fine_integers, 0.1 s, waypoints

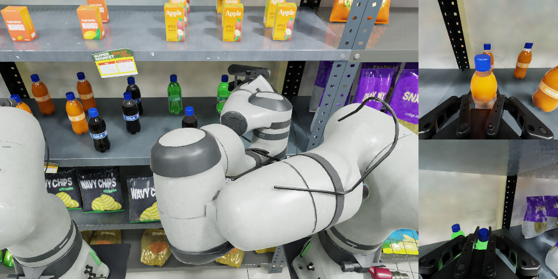R 573 -187 188, 93 -31 -18, -31 -95 0, 26. L 543 604 70, 93 -4 -37, -4 -100 0, 55. Camera -328 13 690, 76 -5 -64, -5 -100 2
57298,-18706,18798,22377,-3611,18689,2635,54330,60380,6958,25841,-512,17459,5497

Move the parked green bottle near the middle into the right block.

60903,-21087,18736,22391,-3442,18797,30,54295,60376,6751,25858,-490,17428,1631
